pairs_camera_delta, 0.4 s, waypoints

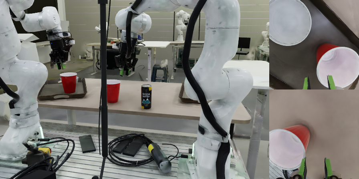R -55 -90 1311, -13 97 19, 83 1 55, 32. L -441 -136 1455, 14 97 21, 87 -2 -49, 30. Camera 429, 0 -96 -28

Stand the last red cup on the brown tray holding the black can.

R: position x=-24 y=+1 z=-6 rotation rx=+0.3 ry=+0.2 rz=-0.2 grip=+1 | L: position x=+0 y=+0 z=+0 grip=-1
